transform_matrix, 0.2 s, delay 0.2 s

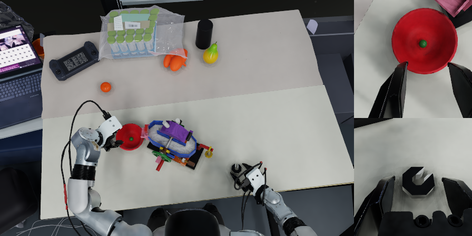R 239 -193 18, 70 52 -50, 60 -80 2, 53. L 341 245 113, 30 -40 -87, -80 -60 0, 41. Camera 64 33 1021, 36 0 -93, -1 -100 -1
right matrix: 0.386 0.603 0.699 0.239 0.311 -0.798 0.516 -0.193 0.869 0.018 -0.495 0.018; gripper: 0.053
left matrix: 0.516 -0.803 0.297 0.341 -0.696 -0.596 -0.402 0.245 0.500 0.000 -0.866 0.113; gripper: 0.041

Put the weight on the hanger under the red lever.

right matrix: 0.392 0.606 0.692 0.243 0.313 -0.795 0.519 -0.190 0.865 0.013 -0.502 0.011; gripper: 0.005
left matrix: 0.517 -0.803 0.298 0.341 -0.695 -0.596 -0.401 0.245 0.499 0.000 -0.866 0.113
